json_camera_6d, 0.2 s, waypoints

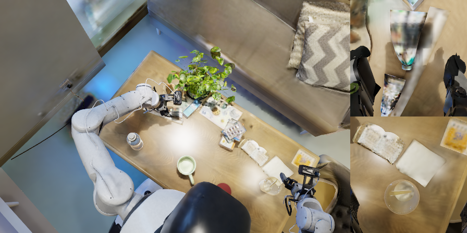R 527 265 1064, 16 -43 89, 97 23 -7, 119. L -27 -43 1338, 50 22 84, 3 96 -27, 78. Camera 1377, 0 -26 -97
{"right": {"position": [0.527, 0.265, 1.064], "rotation": [0.177, -0.874, -0.452, 0.971, 0.230, -0.065], "gripper": 0.119}, "left": {"position": [-0.027, -0.043, 1.338], "rotation": [0.868, -0.155, -0.471, 0.028, 0.964, -0.266], "gripper": 0.078}}

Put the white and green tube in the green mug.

{"right": {"position": [0.527, 0.265, 1.065], "rotation": [0.177, -0.875, -0.451, 0.971, 0.230, -0.066], "gripper": 0.120}, "left": {"position": [-0.033, -0.047, 1.349], "rotation": [0.865, -0.151, -0.478, 0.021, 0.964, -0.266], "gripper": 0.078}}
